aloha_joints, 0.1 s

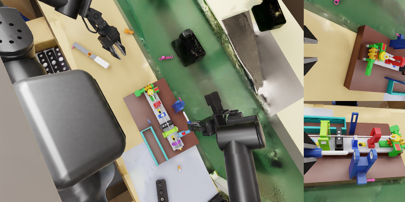R joints -72 -38 95 -94 -36 54 67, 362 -122 179, -45 28 -85, 88 -3 -48, 16. L joints -61 96 -112 -112 30 -7 -30, 239 334 151, 16 -59 -79, -97 -26 0, 23. Camera 192 -67 973, 8 16 -98, 88 -48 0
[-1.068, 1.675, -1.956, -1.963, 0.526, -0.122, -0.516, 0.22, -1.264, -0.658, 1.658, -1.633, -0.623, 0.945, 1.175, 0.15]

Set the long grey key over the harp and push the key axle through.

[-1.068, 1.675, -1.956, -1.963, 0.526, -0.122, -0.516, 0.22, -1.256, -0.626, 1.672, -1.583, -0.617, 0.921, 1.191, 0.00]
